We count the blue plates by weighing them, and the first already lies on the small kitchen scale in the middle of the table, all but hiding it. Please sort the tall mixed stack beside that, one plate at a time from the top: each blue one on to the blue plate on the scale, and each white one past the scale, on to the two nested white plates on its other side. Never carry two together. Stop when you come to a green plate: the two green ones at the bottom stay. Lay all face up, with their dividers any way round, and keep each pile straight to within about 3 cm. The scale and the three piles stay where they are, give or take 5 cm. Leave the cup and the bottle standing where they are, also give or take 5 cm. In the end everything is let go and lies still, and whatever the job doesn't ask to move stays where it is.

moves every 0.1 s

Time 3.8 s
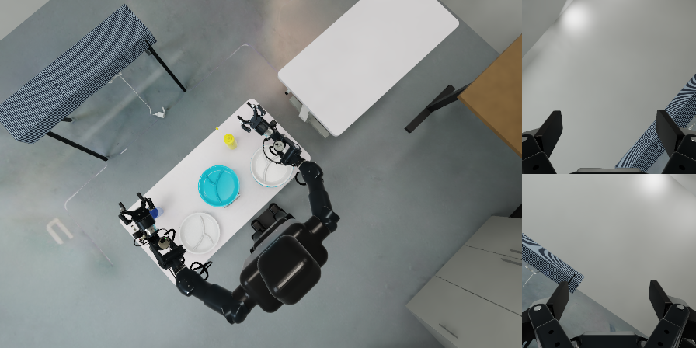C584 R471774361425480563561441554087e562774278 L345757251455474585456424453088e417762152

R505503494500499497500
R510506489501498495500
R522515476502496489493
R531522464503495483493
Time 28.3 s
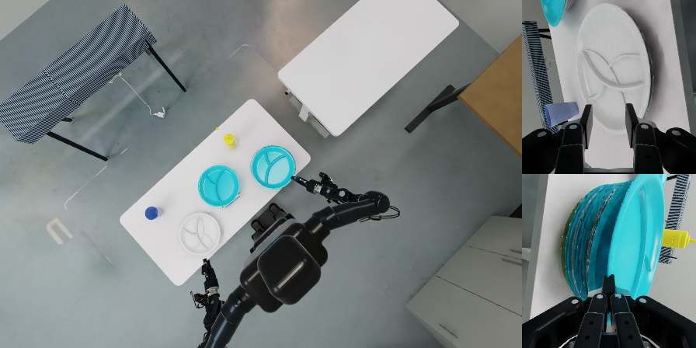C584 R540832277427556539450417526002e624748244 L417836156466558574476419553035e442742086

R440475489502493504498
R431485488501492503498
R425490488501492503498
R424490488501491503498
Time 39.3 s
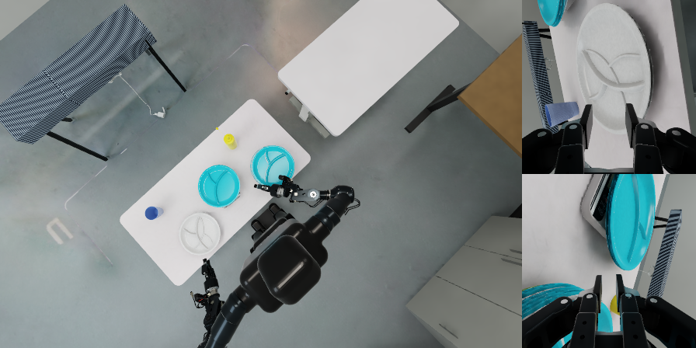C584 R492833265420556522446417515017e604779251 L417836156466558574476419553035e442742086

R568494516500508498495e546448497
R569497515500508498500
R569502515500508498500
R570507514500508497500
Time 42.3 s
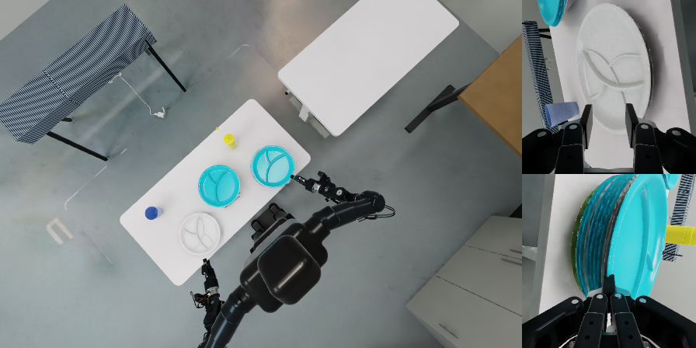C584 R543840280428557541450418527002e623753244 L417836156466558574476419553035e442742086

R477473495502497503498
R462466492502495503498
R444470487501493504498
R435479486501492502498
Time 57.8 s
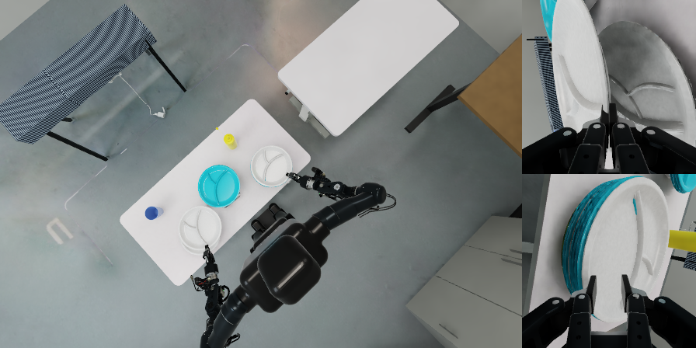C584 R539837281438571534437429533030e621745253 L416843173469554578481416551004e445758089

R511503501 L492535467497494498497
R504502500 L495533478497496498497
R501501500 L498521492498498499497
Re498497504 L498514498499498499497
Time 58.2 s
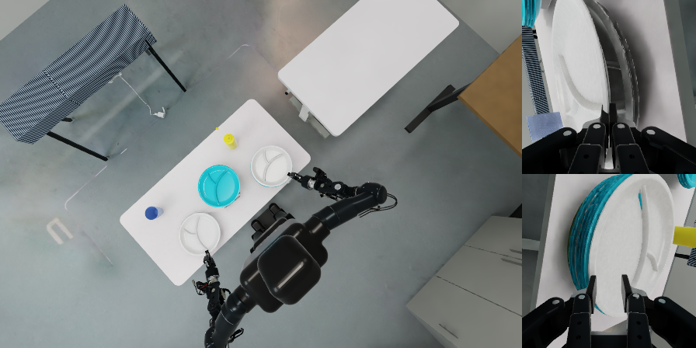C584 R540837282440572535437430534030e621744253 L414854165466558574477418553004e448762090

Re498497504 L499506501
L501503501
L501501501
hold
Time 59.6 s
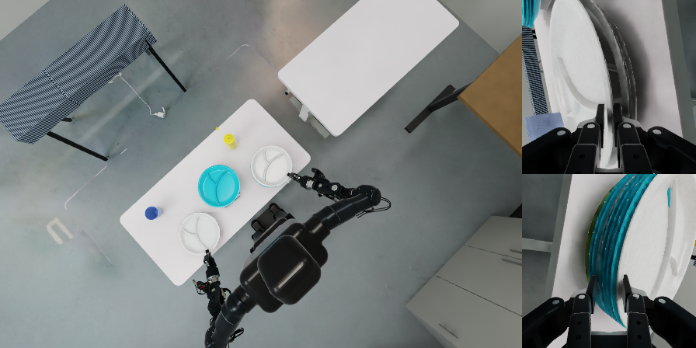C584 R541849282440572535437431534031e620755251 L415854164466558574476419553012e448762090

R498507499 L504489486
R499503499 L506477483500500501512e507477486
R500502498 L507468481500500501510e506468483
R501501498 L508467482499500500515
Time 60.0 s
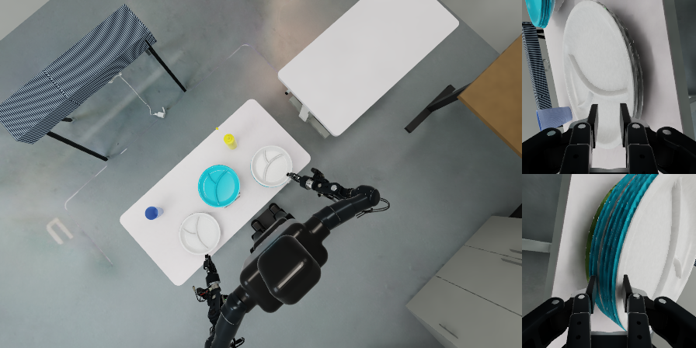C584 R540850282440572535437430534031e619756250 L417846160466557574476418552024e450754086

R501501498 L506467486499500500510
R500501498 L503474492500500500508
R500501498 L502484494
R501501498 L501493497e504492497
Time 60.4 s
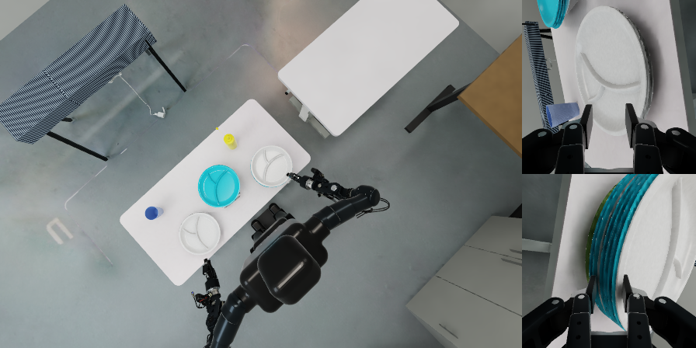C584 R540850282440572535437430534031e619756250 L418835156466558574476418553035e448743083

L499497499e506498497
hold
hold
hold
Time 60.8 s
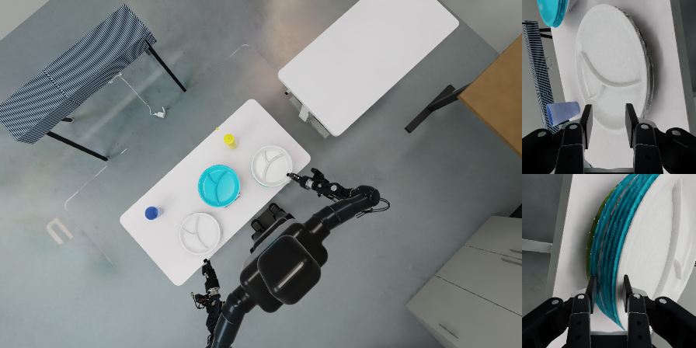C584 R540850282440572535437430534031e619756250 L418835156465558574476419553035e449743083

hold
R502501499
R505501497
R507501497
R508501497
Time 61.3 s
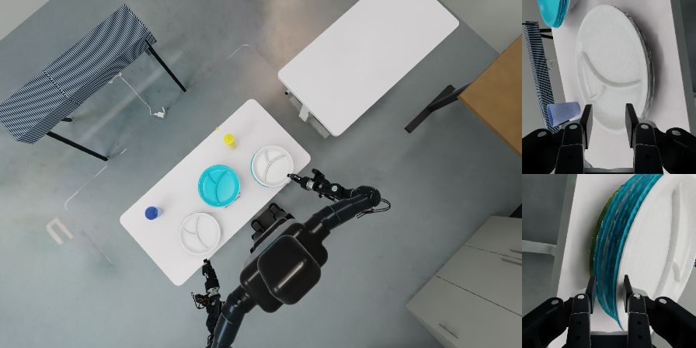C584 R542850281439571535437430534032e620756250 L418835156465558574476418553035e449743083

R508501498
R508501498
R509500498
R509500498
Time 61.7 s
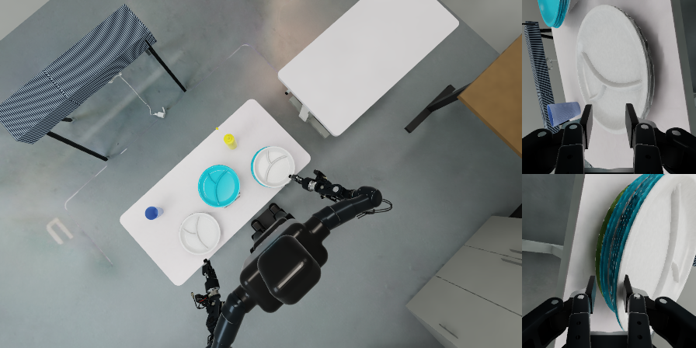C584 R544850279439571535437430534032e621754249 L418835156465558574476418553035e449743083

R508499498
R508498498
R508497498
R507497499
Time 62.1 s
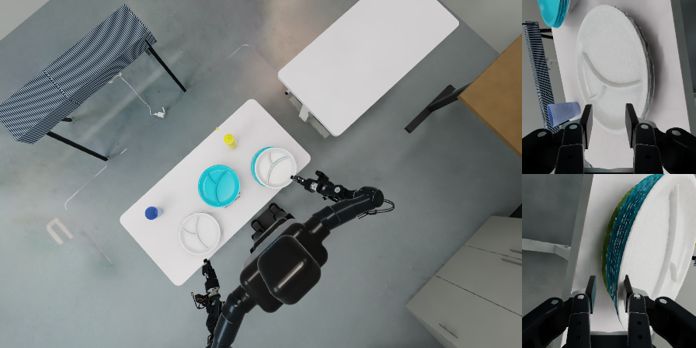C584 R546849278440572534437430534032e621752249 L418835156465558574476418553035e449743083

R507497499
R507496499
R504498500
R501499502
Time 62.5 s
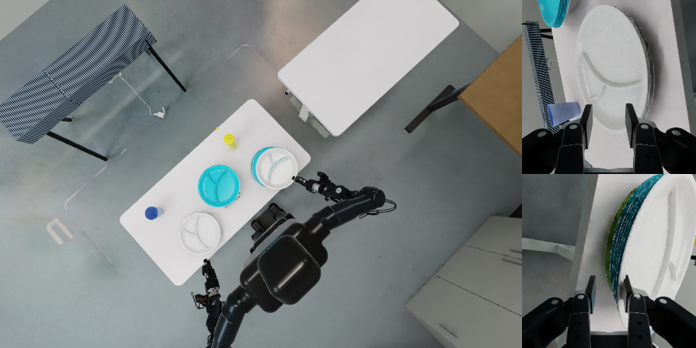C584 R549848276440572534437431535032e622750249 L418835156465558574476418553035e449743083

R500499503
R500499503
R500499503
R500499503
R500499502
hold
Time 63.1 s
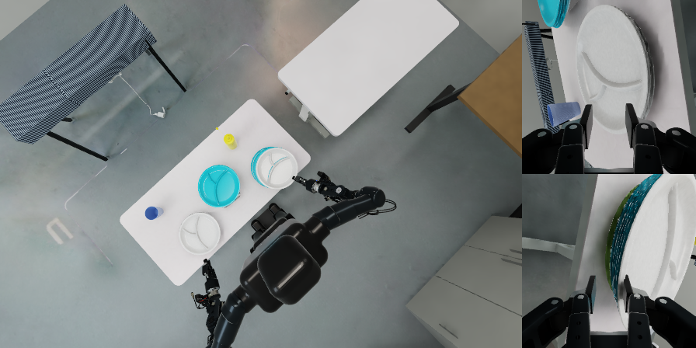C584 R549848277440572535437431535032e622750249 L418835156465558574476418553035e449743083

hold
R499496501503500505491
R498492501505500509491
R499494499504500510484
R499495499504500509489
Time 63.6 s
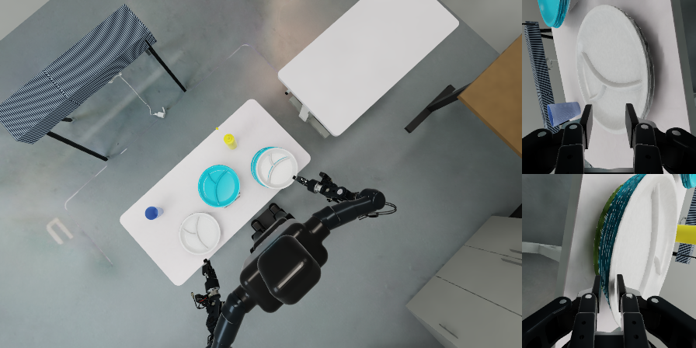C584 R548845278432562539445422530017e622751246 L418835156465558574476418553035e449743083

R499496499503500506480
R497497499502500504485
R497498499501499502494
hold
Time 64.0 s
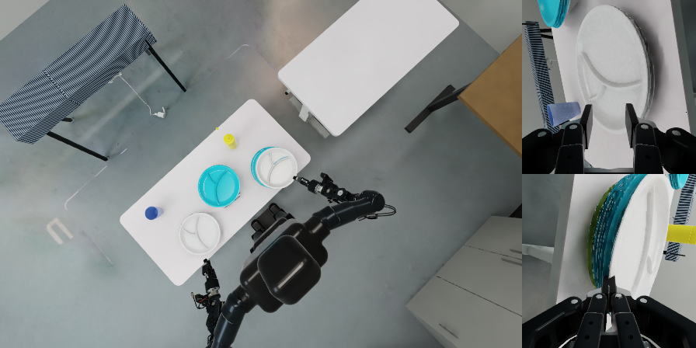C584 R548844278429558541449418527003e623753245 L418835156465558574476418553035e449743083

hold
hold
R497492499500499502498 L502498508500502500500
R494484498501499503498 L504497516500504500500
R477476496502497504498 L507492537501508501500
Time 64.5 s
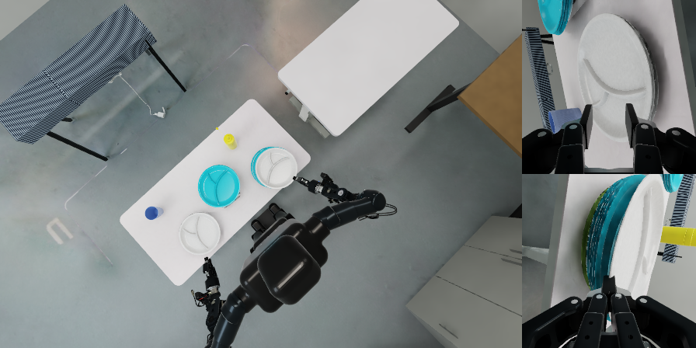C584 R546841277428556540450417526003e622752246 L420834161469558575478419554035e448744083

R461472495502494504498 L509489552501511501500
R443478494501491503498 L509483565503514501500
R432486494501489502498e489528508 L510482569503515501500
R425488493501489503498 L511481572503515501500
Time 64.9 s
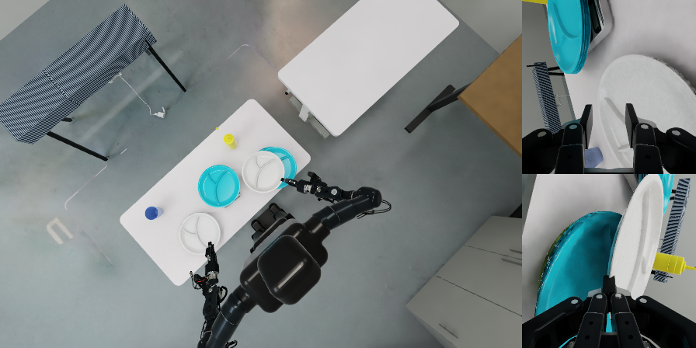C584 R525836274423556531447417520002e619757249 L425830184485558580488419557035e442751088

R425488493501489504498 L511481573504514502500
R424488493501489504498 L512481573505514502500
R424489493501489504498 L513481574504515501500
R427489493501490504498 L512486571503513501505
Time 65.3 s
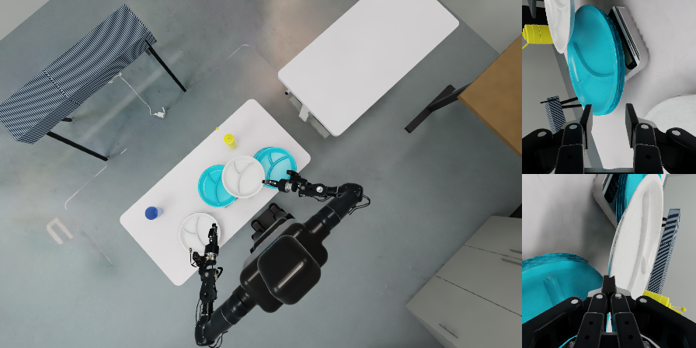C584 R496834271418555518446416512002e607774255 L431826211501557582500418557036e436765101

R430489493501490505498 L512488569504511501505
R442489494501491505498 L514496556503508500500
R453491496501493504498 L513501546503505501500
R468493497501496503498 L510505529
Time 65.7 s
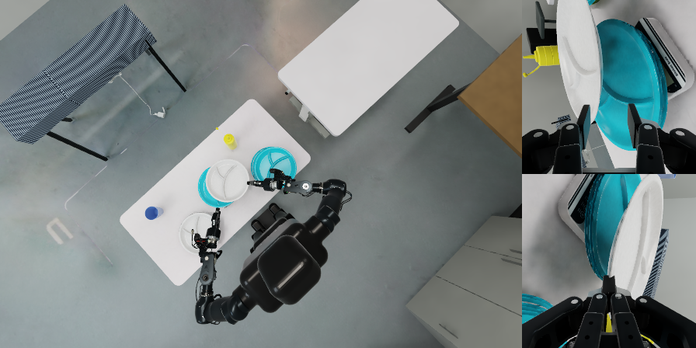C584 R476832269415551510449414505002e592783259 L436826231508554584506416554039e433776116

R478494497501497503498 L507505518
R490497498 L502503508
R495497500 L500500504
R498497500 L498500501
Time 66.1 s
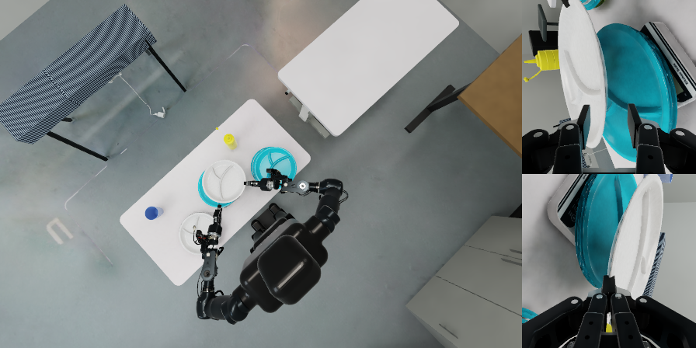C584 R473832268414550508450413504002e589785260 L437827234509554584507416553039e434778119

R498497499
R498497499
R498497499
R498497499
R499498500
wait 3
L504507510
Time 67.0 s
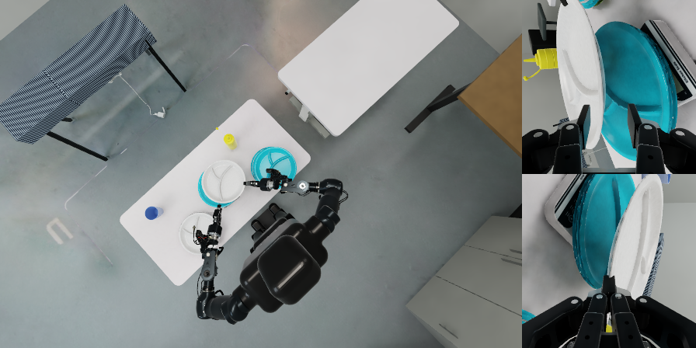C584 R472831268413549508451413503002e589785260 L437827234508554584507416553039e434778120

L507514521
L508514525
L504512524
L502505513500500499483
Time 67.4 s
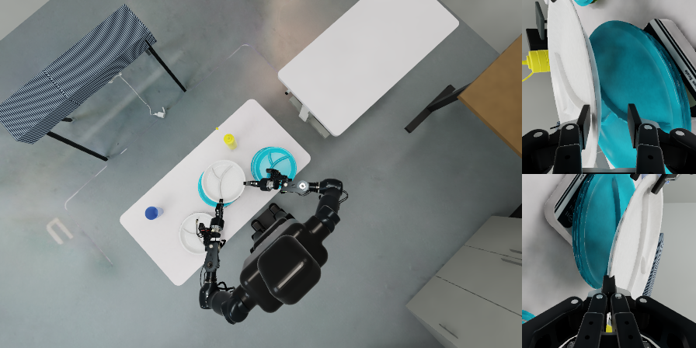C584 R472831268413549508451413503002e589785260 L439833242508554584506416554037e436782128

L502499502500501499483
L501498498500501500466
L500499499500500500475
L500500499500500500488
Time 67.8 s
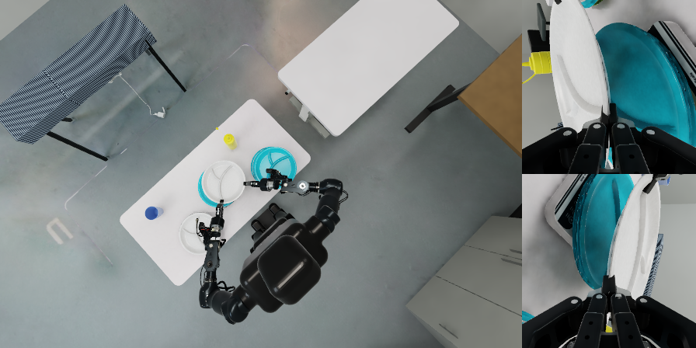C584 R472831268413549508451413503003e589785260 L439832243509553584506415553004e435782129

L500501499
L500501499
L500501499
L500501499
L500501499
L500501499
L500501499
R500500501500501500522
R500500501500501500522
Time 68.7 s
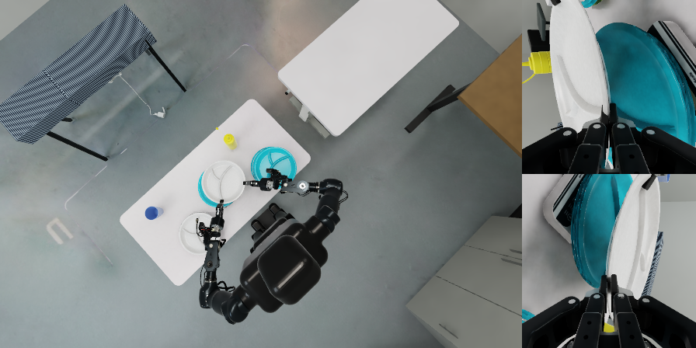C584 R472831269413549509451413504013e589785260 L439832243509554584506416553004e436783129

R500501498500500499516
R500502496
R500501497
R500501498
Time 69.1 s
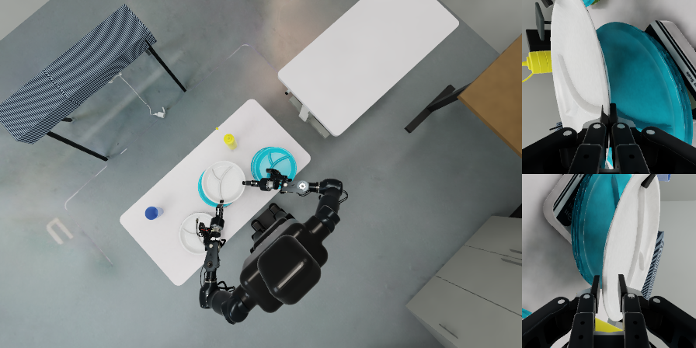C584 R472831269414550509451413504023e589784260 L439833242509554584506416554004e436782128

hold
R507497498 L497500492500498500497
R515493499 L494500482500497500497
R536495503499503499500 L485503460500492500497
R553498505499506499500 L479504443499488500497
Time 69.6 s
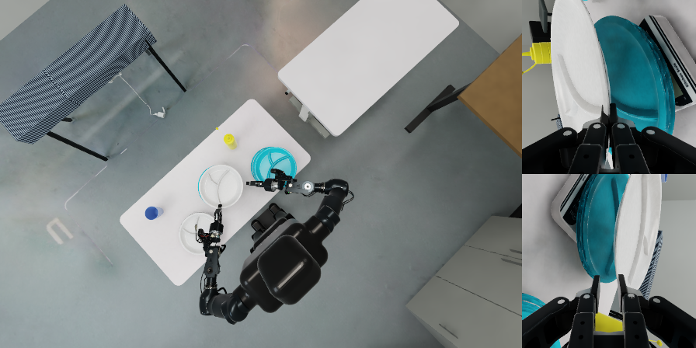C584 R481828268413549510451413505023e597780259 L436832233503552585502415552003e437780119

R566507507499509497494 L476508429498486500497
R570512508499511496494 L476508426498486500497
R571515508499512496492 L476510424498485500497
R571516507499511496495 L477509424498486500497
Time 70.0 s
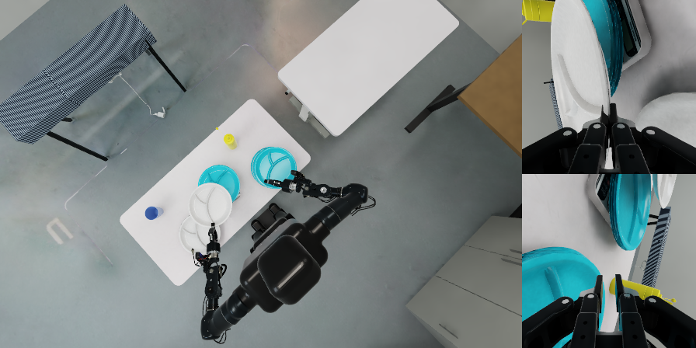C584 R507831272417551523451414513015e614766252 L426833206486552585492414551003e442769099

R571516507498511495500 L478515424497486499497
R572516508499511495500 L478519425497486499497
R570515508499511496500 L479529429497487499497
R567515507499511495500 L481535435497488499497
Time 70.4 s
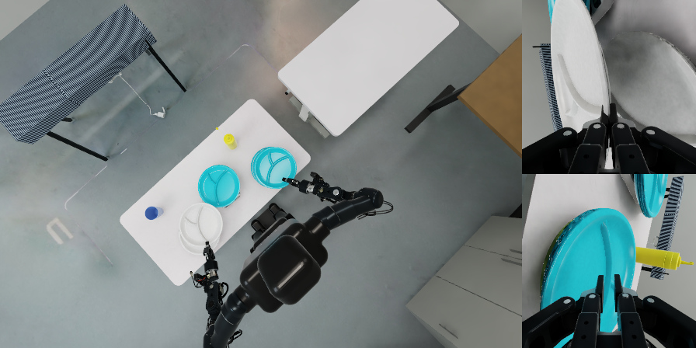C584 R534835275423554535451416522014e622752247 L416840178471553580482415550003e448760089

R555512505499508496500 L487538452496490499497
R545510505499507497500 L491537467495493498497
R531507504499505498500 L496527484496497498497
R520505502500503498500 L496517494
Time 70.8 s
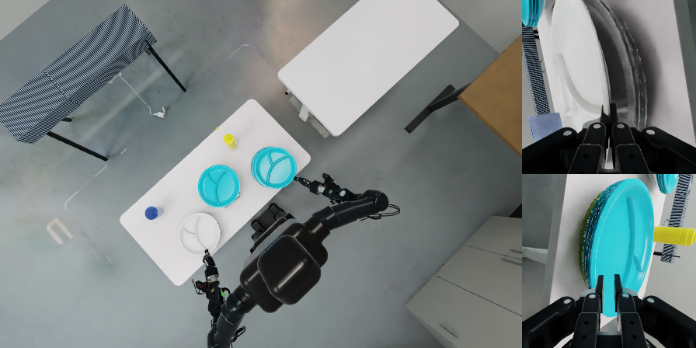C584 R549839276428557540450418527014e624747245 L413852166466558574477418553003e451763089

R509502502 L499508499
R504501502 L500503499
R502500502 L500501500
R502500501
R502500501
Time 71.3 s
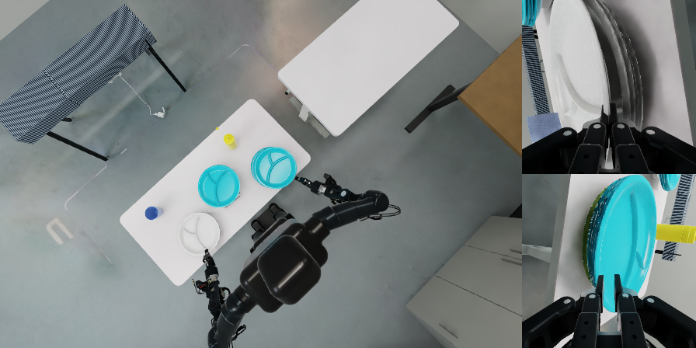C584 R550839277429557541450418527014e624747245 L413854166466558574477418553003e451764090

hold
hold
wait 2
R499511501 L500501500499499500514
R498522501 L500501500499499500508
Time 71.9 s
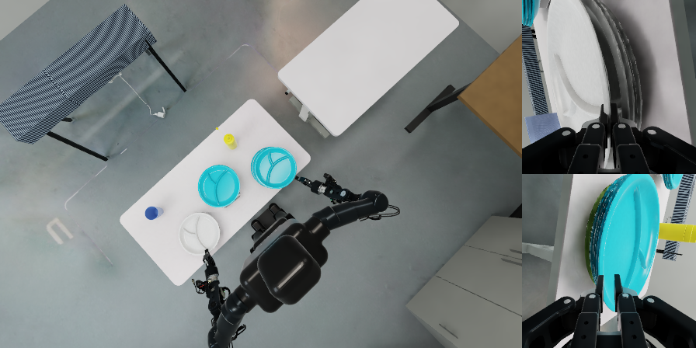C584 R551842277429557541449418527014e623749244 L413854166466558574476419553008e451764090

R492520503 L501497497500500500508
R487512506 L503496493
R489505505 L505493489500500499505
R494503501e500508492 L506490487
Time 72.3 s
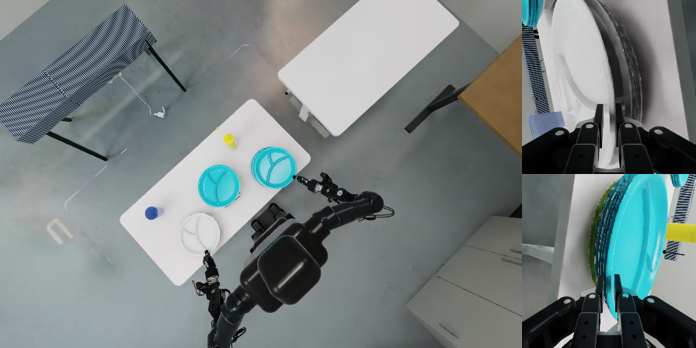C584 R547846279429557541450418527014e622755243 L414851164466558574476418552014e452761088

R497502499499499500486e501505491 L507479483499500500512
R500501499499500500486 L508469481499500500510
R500500499500500500494 L507465483499500500515e502462485
L506467487499500500510e501463488
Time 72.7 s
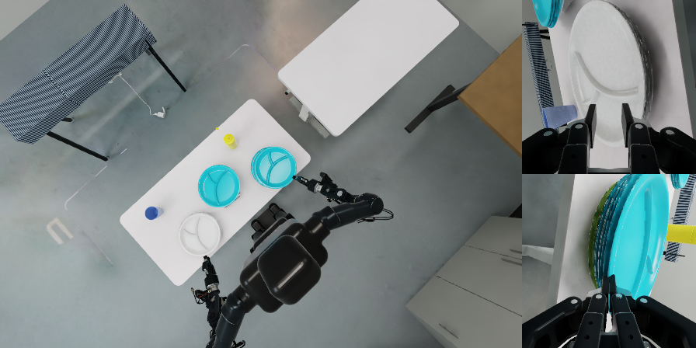C584 R547846279429557541450418527003e623756241 L416841159466557575476418552028e452750084

L505477491499500500508
L504486493
L501493496
L500498498
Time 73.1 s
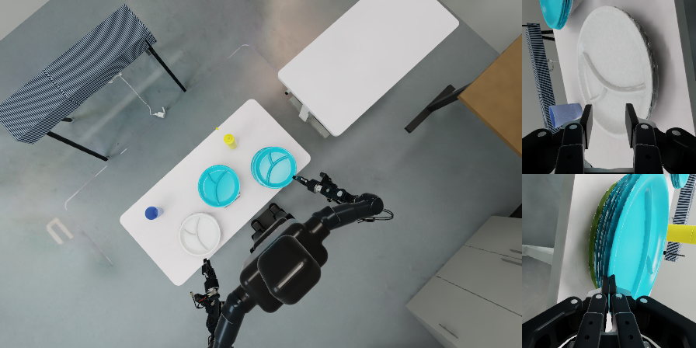C584 R547846279429557541450418527003e623756241 L418834157466558574476418552035e451743082

hold
hold
R497493499500500501497
R494484498501499502497
R477473496502497503497
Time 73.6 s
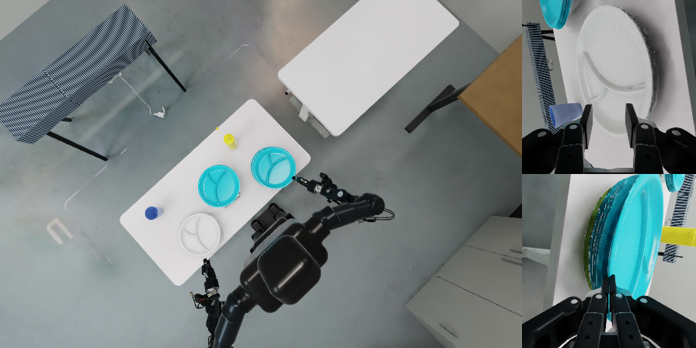C584 R545843278428556540450417526003e623755241 L418834157466558574476418553035e451743082

R461465494502496504497
R443470490502494504497
R435480488501492502497
R428486487501492503497
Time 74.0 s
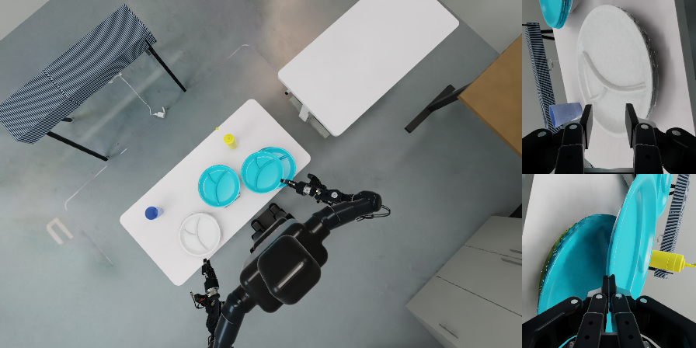C584 R524835272424556534449417521003e620759245 L418834157466558574476418553035e451743082

R426488489501492503497
R426492488501492503497
R425491488502492504498
R426494488501492503498
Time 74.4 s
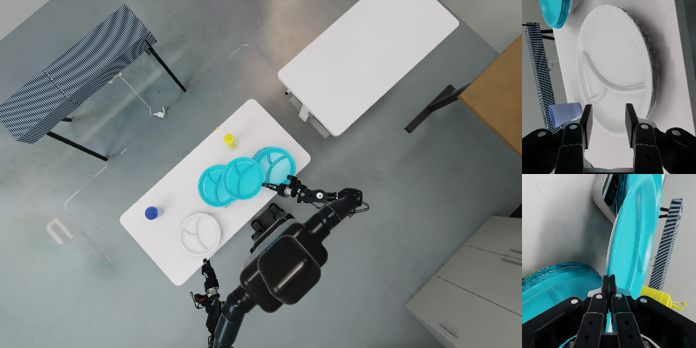C584 R496835266420555525447417515003e607778248 L417834157466558574476418553035e451743082

R427496488500492503498
R430498488501492502498
R433502488501493502498
R447508491500495500498
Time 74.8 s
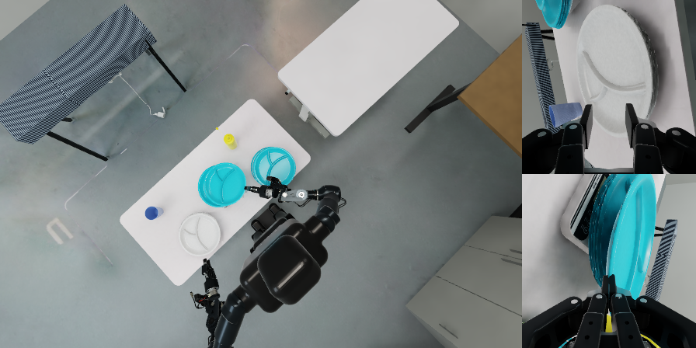C584 R471837261418555517446417510003e586790252 L417834157466558574476418553035e451743082

R461516493500496498498
R478515497500497498498
R489511499500499498497e486500506
R497507501
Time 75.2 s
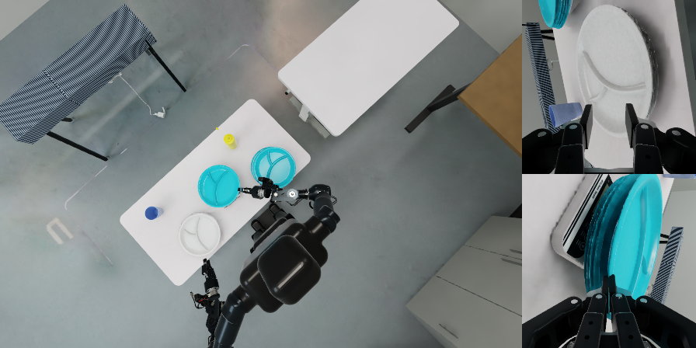C584 R463842260420558514443418508003e577793254 L417834157466558574476418553035e451743082

R499502501
hold
hold
R499500501500500500514
R499500501500500500508
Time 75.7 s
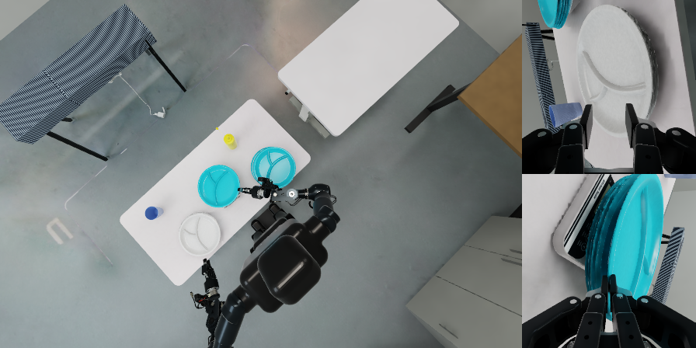C584 R463843260420558514443419508008e576793254 L417834157466558574476418553035e451743082

R500499501500500501505
hold
hold
hold
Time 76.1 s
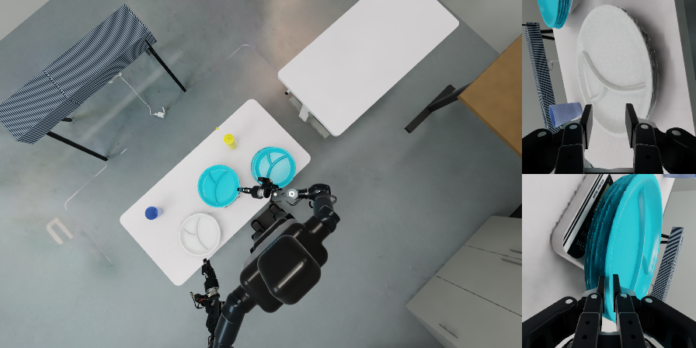C584 R463843260419558514443418508011e576793254 L417834157466558574476418553035e451743082

R502497500
R505495500
R510491499500500500505
R513489499500500500505
